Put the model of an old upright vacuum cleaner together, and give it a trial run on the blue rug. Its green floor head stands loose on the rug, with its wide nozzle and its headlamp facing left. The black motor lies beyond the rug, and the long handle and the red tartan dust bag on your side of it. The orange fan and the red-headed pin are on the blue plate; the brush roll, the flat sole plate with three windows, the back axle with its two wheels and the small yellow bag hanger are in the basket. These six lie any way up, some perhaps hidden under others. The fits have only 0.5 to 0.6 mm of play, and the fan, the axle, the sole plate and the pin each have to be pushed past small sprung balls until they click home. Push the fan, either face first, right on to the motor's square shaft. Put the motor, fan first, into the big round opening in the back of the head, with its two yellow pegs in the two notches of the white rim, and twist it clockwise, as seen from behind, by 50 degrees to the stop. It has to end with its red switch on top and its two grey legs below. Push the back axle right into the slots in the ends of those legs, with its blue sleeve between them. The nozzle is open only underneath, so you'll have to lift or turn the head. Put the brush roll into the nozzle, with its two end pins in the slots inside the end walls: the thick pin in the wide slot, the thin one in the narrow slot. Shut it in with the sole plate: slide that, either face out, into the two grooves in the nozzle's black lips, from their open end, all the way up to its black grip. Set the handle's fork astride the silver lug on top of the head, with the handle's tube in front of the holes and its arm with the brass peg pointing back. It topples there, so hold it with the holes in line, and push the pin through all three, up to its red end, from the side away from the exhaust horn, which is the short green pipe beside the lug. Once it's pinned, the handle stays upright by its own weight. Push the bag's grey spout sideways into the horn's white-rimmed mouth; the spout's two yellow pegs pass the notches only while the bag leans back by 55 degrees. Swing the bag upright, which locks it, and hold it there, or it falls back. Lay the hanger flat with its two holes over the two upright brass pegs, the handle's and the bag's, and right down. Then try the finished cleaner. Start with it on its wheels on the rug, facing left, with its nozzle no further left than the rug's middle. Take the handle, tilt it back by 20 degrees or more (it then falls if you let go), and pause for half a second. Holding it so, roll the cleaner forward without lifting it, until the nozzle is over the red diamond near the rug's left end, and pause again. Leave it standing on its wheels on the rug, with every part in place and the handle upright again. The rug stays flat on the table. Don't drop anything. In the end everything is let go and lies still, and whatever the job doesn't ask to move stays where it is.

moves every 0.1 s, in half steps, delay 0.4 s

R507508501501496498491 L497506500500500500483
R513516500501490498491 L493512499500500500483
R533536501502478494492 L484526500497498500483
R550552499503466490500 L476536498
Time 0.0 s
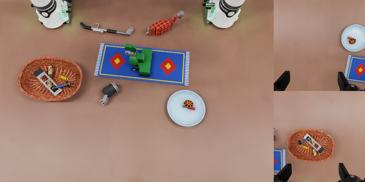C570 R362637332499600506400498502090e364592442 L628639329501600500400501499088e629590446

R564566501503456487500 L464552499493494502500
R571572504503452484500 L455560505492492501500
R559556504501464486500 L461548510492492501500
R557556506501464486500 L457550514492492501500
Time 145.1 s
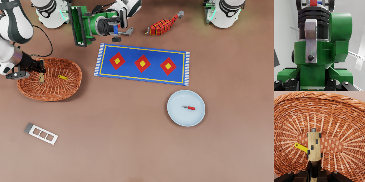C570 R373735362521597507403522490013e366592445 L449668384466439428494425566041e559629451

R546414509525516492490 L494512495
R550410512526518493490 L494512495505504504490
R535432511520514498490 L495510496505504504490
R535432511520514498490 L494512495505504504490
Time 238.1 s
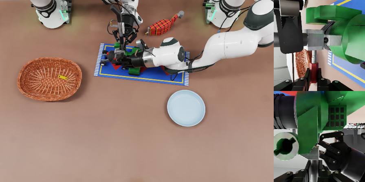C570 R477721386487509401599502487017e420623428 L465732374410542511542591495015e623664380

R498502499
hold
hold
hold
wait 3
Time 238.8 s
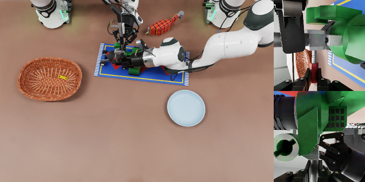C570 R477722386486509401599502487017e420624428 L465732374410542511542591495015e623664380

hold
hold
hold
hold
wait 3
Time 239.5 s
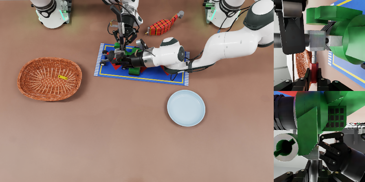C570 R477722386486509401599501486017e420624428 L465732374410542511542591495015e623664380

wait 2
L500502500
L500502503
L501502506
L502500507
L502500510
L504500511
L504498511
L505498509
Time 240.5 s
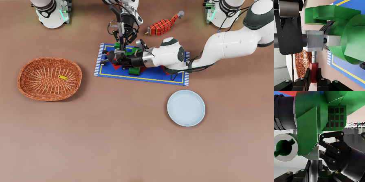C570 R477722386486509401599501486017e420624428 L465732374410543511543590495015e622664380

L505498509
L505498509
L506498508
L506498508
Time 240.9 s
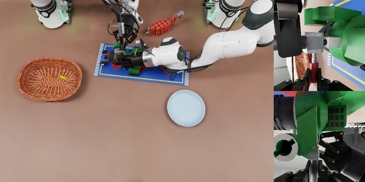C570 R477722386486509401599501486017e420624428 L464732374410543511543590495015e622664380

L506498508
L506500508
L505500509
L505500509
L504500508
L504500508
L504500508
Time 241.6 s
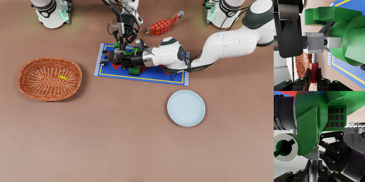C570 R477722386486508401599501486017e420624428 L464732374410543510542590495015e622663380

L504500508
L504500508
L504500508
L505500507
L502498494
L503498484
L502498478
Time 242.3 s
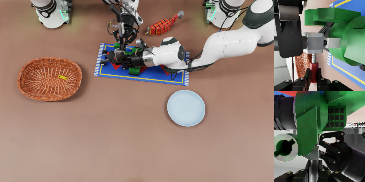C570 R477722386486509401599501486017e420624428 L465732375410543511543590495015e622663380

L502498478
L504498480
L504498483
L502498481
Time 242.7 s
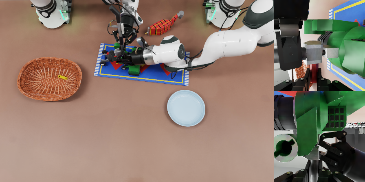C570 R477722386486509401599501486017e420624428 L465732378411543512543590495015e622663380

L504498483
L504498483
L503498484
L503498484
L501498486
L501498486
L500498487
L499500492
L498500493
L497502497
L496502499
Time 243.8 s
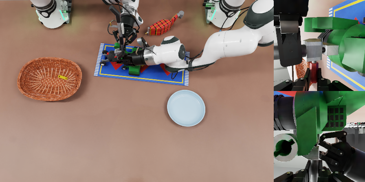C570 R477722386486509401599501486017e420624428 L466732377410543512543590495015e623663380

L494502501
L496502502
L495502503
L495502503
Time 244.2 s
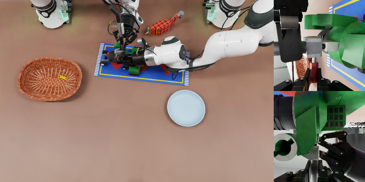C570 R477721386486509401599500486017e420624428 L466732376410543511543590495015e623663380

L495502503
L495502503
L495502503
L495502503501502498490
L495502503
L494502508
L492502509
L494502513
L493502518
L495504522
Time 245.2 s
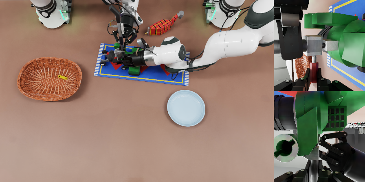C570 R477722386486508401599501486017e420624428 L466732375411543511543590495015e623663380

L497504526
R504500498 L497504523
R504500498 L498504522
R506500499 L498504522
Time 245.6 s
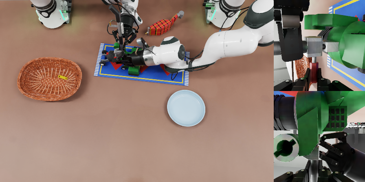C570 R476722386486508401599501486017e420624428 L465732376411543512543590494015e623663380

R506500499 L498504522
R506500499 L498504522
R506500499 L498504522
R506500499 L499502523
R506500499 L501502521
R506500499 L500502516
R504500498 L502500504
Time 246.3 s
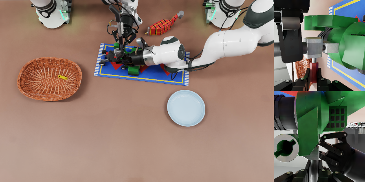C570 R476722386486508401599502486017e420624428 L465732376411543511543590494015e622662380

R504500498
R504500498 L503500497
R504500498 L503500497
L503500497
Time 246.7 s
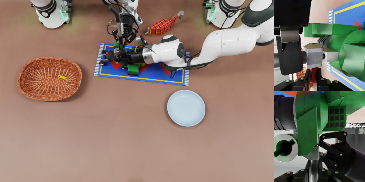C570 R476722386486508401599501486017e420623428 L465732379411543512543590495015e621661380

L503500497
L503500497
L503500497
L503498497
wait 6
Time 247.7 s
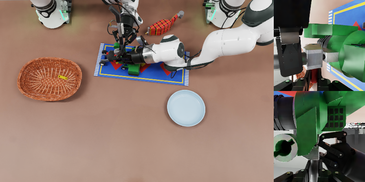C570 R477722386486509401599501486017e420623428 L465733379411544512543590495015e621661380

R499500502499500502514 L500498497502500501514
R499500502499500502510 L500498497500500500512
R499500502499500502510 L500498497500500500512
L498498499499502502506
R495504503
R492504504
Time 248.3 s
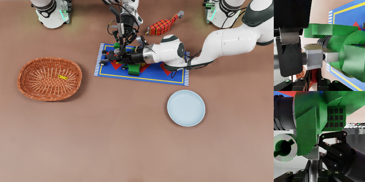C570 R477722386486509401599501486021e420623428 L465733379411544512543590495019e621661380

R493504502
R492504501
R492504501
R492504501
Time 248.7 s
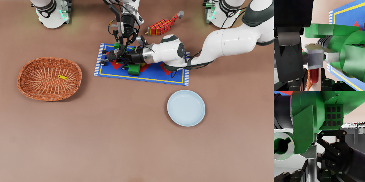C570 R478721386486509401599501486027e420623428 L465732379411544512543590496028e621661380

R494502501
hold
hold
L497500495
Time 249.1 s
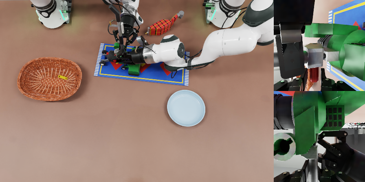C570 R478721386486509401599502486027e420623428 L465732379411544512544590495028e621661380

L496500489
L495500478503498500500
R500502503 L494500469504498501500
L494500472513494500500
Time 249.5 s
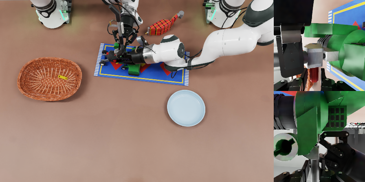C570 R477721386486508401599502486027e420623428 L465732379411544512543590494028e621661380

L493500477520490498500
L494502485529486496500
R500502503 L494502492538484495500
R499502504 L494500498542484493500
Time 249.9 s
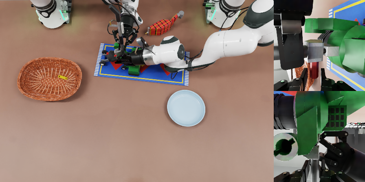C570 R477721386486508401599502486027e420623428 L465732377411544513543590496028e622663380

R499502504 L494498498543482494500
R499502504 L496500499545482493500
R498502506 L497502497545480493500
R499502507 L497502500546482491500
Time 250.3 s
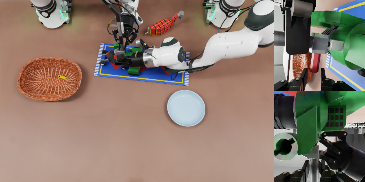C570 R477721386486508401599502486027e420623428 L465732375411543513544589508028e624665380

R499502507 L497502500544482490500
R498502509 L497500500544482490500
R498502509 L498500499543480491500
R498502509 L498500499544480490500
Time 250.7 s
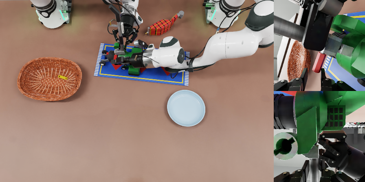C570 R477721387487508401599502487027e420623428 L465732374411543515545584529028e624665380

R498502509 L497500500544482490500
R497504510 L497498500544482490500
R497504510 L497498500544482490500
R496504512 L497496500544482490500
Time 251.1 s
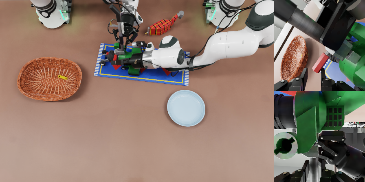C570 R478721387487508401599502487027e421624429 L465732374411543516545575548028e624665380

R496502512 L496494502544482490500
R496502512 L494492501544480490500
R497502513 L494490501544480490500
R496502515 L494490501544480490500
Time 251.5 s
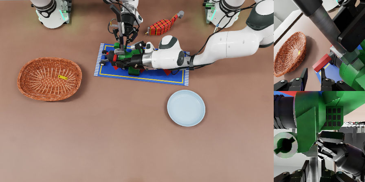C570 R478721388488507401599502488027e421624429 L465733374411543518543562566028e624665380

R496502515 L493488499543482489500
R497502516 L493486499543482489500
R497502516 L493484499543482489500
R497504516 L491482498543480489500
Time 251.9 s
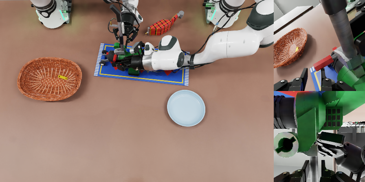C570 R478721389488507401599502488027e421624429 L465734374412543519539546580028e625665380

R497504516 L491480498543480489500
R496504517 L493480496541480487500
R498502519 L491478495541480487500
R498502519 L491476495541480487500
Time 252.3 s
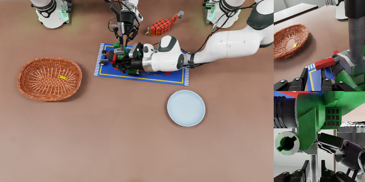C570 R478721391488507401599502488027e422624430 L465735374412542521535527590028e624665380

R500502518 L489474494541480487500
R500502518 L491474492541482484500
R499504517 L489472491541482484500
R499504517 L489470491541480484500
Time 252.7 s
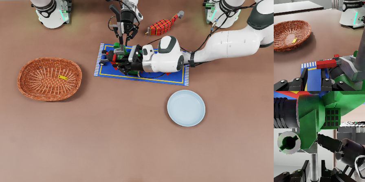C570 R478721393488507401599502488027e422624431 L466735375412542523528507596028e624664380

R498504519 L492478494540482483500
R499504520504504498500 L497492497539482480500
R499504520504504498500 L501504496538482479500
R499504520503506500500 L499506494539482478500
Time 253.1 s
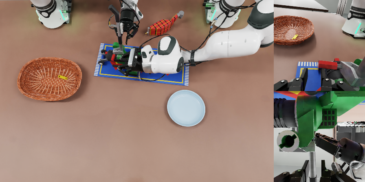C570 R479720395488507401599502488027e423624432 L465734374412540524521486597028e624664380

R498504519503506500500 L498506496539482478500
R499504517503506500500 L497506495539482478500
R499506517506506499500 L497506495537482476500
R499506517506506499500 L497506495537482476500
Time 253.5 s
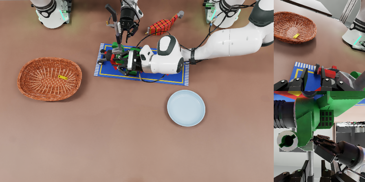C570 R479720397489507401599501489027e423624432 L465731374412539526513466593028e624662380

R497504516506506499500 L498508493537482476500
R497504516506504499500 L498510493536482475500
R497506516506504499500 L499512492536482475500
R496506517506504499500 L499512492536482475500
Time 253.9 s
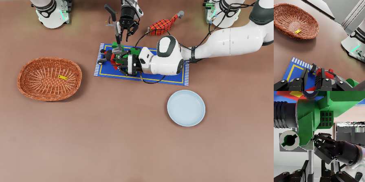C570 R479720399488507401599501488027e424625433 L465731375412538528504448585028e624660380

R496508517506506499500 L499512492536482475500
R496508517507506498500 L500512490537482473500
R496508517507504498500 L500512490537484473500
R496508515507504498500 L499510489536484472500
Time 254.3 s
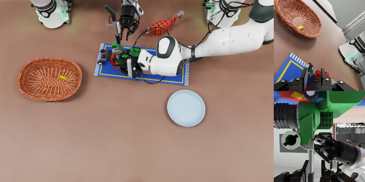C570 R479720401488508401599501488027e424624433 L464730375412538529495432573028e623658381

R496508515508504499500 L499510489534482474500
R494510513508504499500 L499508489534482474500
R494510513508504499500 L498508490534482474500
R493512512511504499500 L499508489536482472500
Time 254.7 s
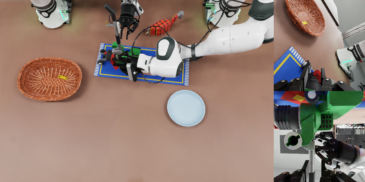C570 R479721403488510401599501488027e424624434 L465731375413537531486420558028e621656381

R491514511511504499500 L500508487536482472500
R492514509511504499500 L500506487534482474500
R492514506511504499500 L499506486534482474500
R491516505513504497500 L499506486534480474500
